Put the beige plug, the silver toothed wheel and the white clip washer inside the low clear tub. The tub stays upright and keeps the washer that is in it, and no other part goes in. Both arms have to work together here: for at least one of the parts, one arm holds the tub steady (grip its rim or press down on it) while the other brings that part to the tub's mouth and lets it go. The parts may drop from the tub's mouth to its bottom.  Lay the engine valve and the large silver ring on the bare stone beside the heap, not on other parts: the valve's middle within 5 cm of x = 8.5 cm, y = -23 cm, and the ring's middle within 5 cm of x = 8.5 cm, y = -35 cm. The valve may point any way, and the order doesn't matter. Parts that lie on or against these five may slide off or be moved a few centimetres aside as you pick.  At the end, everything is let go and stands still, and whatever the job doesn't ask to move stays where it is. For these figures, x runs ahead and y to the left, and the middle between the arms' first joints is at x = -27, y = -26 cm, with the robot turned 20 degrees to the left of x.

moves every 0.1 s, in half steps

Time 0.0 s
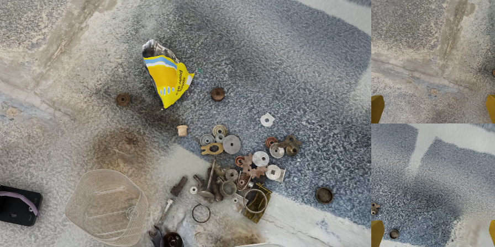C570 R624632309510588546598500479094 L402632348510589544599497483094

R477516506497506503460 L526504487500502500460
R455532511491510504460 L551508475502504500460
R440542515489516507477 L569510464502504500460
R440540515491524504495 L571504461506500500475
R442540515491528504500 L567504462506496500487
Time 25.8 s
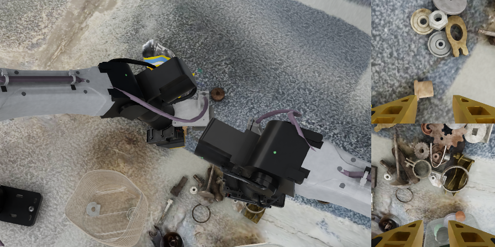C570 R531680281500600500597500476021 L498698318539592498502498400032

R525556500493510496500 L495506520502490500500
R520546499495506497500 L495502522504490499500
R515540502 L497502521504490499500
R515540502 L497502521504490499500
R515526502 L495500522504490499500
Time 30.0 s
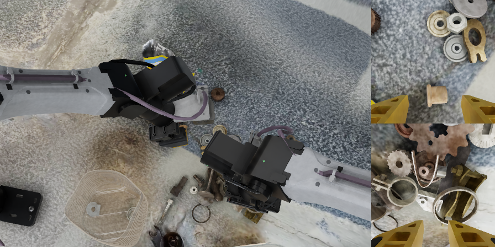C570 R533697281500600498596499472021 L499699322542591504509500400048

R497526497 L491540496497492505500
R499526496 L486546493496494507500
R499526496 L488548493496496509500
R499524496 L487552489494498510500
R499524496 L485556489495500512500
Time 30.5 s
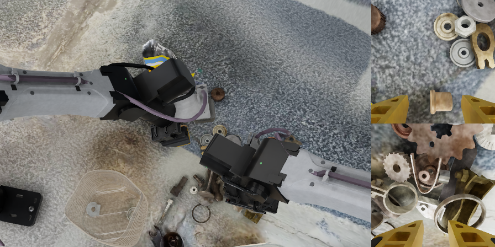C570 R533701282500600498596500472021 L499701323543590506513501401048

R501522496 L485554489495500512500
R501520496 L485550489494500510500
R501516496 L485544489496500509500
R499514496 L484540487496500509500
R499512496 L484538487496500509500
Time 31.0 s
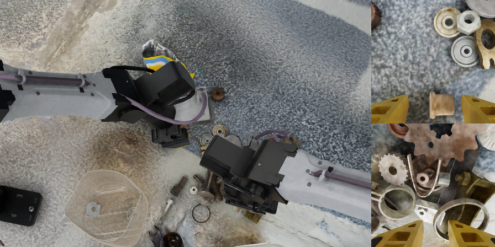C570 R533702282500600498596499472021 L499704323543590506513501401048

R499510496 L485536489494500510500
R499510496 L485536489494500510500
R499510496 L487534489496502509500
R499510496 L486534487496502509500
R499510496 L486536487496502509500
R499508496 L487534489494502510500
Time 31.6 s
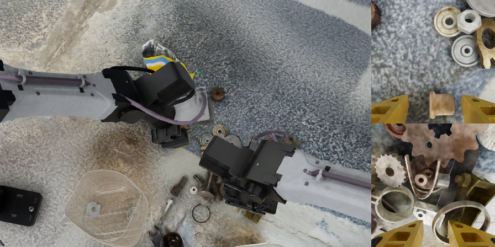C570 R533703281501600498596498472021 L499704323543590506513501401048

R497504497 L487534489494502510500
L487534489496502509500
L486534487496502509500
L486534487496502509500
L487534489494502510500
L487534489496502509500
L487534489496502509500
L486534487496502509500
L487534489494502510500
L487534489494502510500
L487534489496502509500
L486534487496502509500
L486534487496502509500
L487534489494502510500
L487534489494502510500
L486534487496502509500
L486534487496502509500
L486534487496502509500
L484540486494502510500
L481546484496502509500
L481548484496502509500
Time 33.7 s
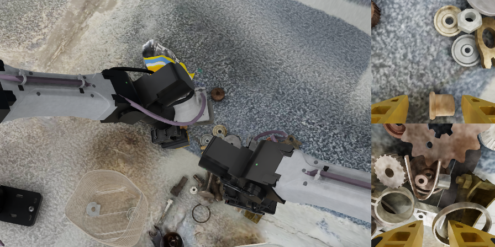C570 R533704281501600498596498472021 L499704323543590506513501401048

L479550483495500512500
L479550483495500512500
L481548482494502510500
L480548480496502509500
L483544482496502509500
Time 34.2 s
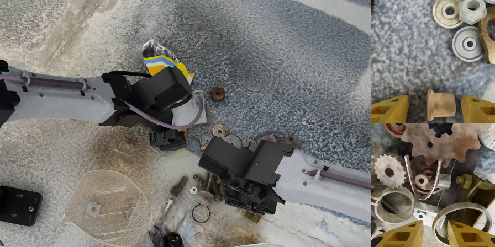C570 R533704281501600498596498472021 L497707322543590506514501401048

L483540482495502512500
L485536483495502512500
L488536485496502509500
L488534485496502509500
L487534483496502509500
L487534483494502510500
L487534483496502509500
L487534483496502509500
L485534483496502509500
L487534483496502509500
L487534483496502509500
L487534483497502511500
L487534483496504509500
L487534483496504509500
L487534483496504509500
L487534483496504509500
L487534483497504511500
L487534483496504509500
L488534485496504509500
L487534483496504509500
L487534483496504509500
L485534483496504509500
L485534483496504509500
L485534483497504511500
R500500500500500500480 L485534483497504511460
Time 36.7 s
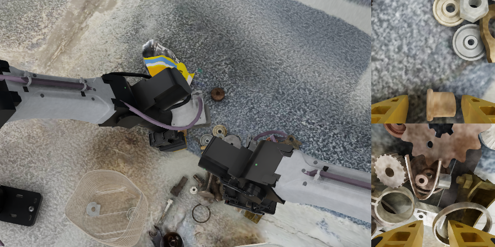C570 R533704281501600498596498472013 L497707322543590506514500401037

R500500500500500500480 L485534483497504511460
R500496502502500500495 L484534487497502511474
R500496502 L485534489497502511480
R499496502 L485532489496502509480
R499496504 L485532489496502509480
R499496504 L485532489497502511490
R499496504 L485532489497502511490
R499496504 L485532489497502511490
R499496504 L485532489496502509490
R499496504 L485532489496502509490
R499496504 L485532489497502511490
R499496504 L485532489497502511490
R499496504 L485532489497502511490
R499496504 L485532489496502509490
R499496504 L485532489496502509490
R499496504 L485532489497502511490
R499496504 L485532489497502511490
R499496504 L485532489497502511490
R499496504 L485532489496502509490
R499496504 L485532489496502509490
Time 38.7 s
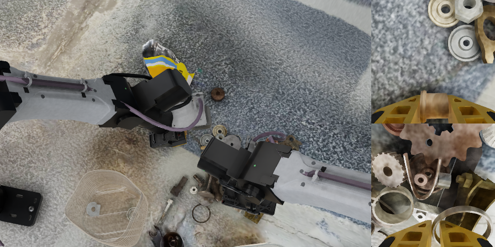C570 R533704281502600498596497472006 L498708321543590506513500401021

R499496504 L485532489497502511490
L485532489497502511490
L485532489497502511490
R501468504500490502496 L485504489497504511490
R501438504499480502496 L485476489497506513490
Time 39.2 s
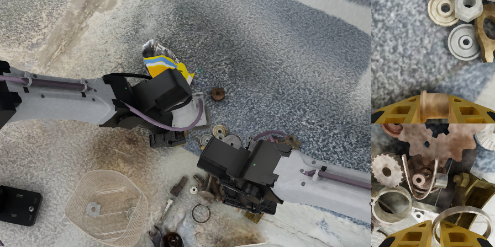C570 R534702281504600497596495474006 L497707321541591505513499401020

R501416512499470504496 L489446490499508511490
R500408523502462510496 L499420494501508504490
R515426542502458510496 L509396494505510495490
R529446557500454506496 L524376496509512485490
R542472568499454504496 L517374485509512485490
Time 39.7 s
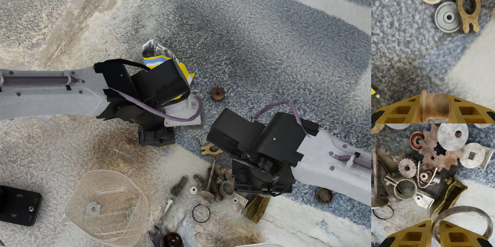C570 R537688288503600498600497493006 L491697318531595500511497401020

R545488571499454504496 L509384477507512488490
R549498570499454502496 L498394469506512490490
R547502571499454502496 L495398466506512490490
R547506571499454502496 L493398465508512490490
R549514570496454499496 L493398463508510490490
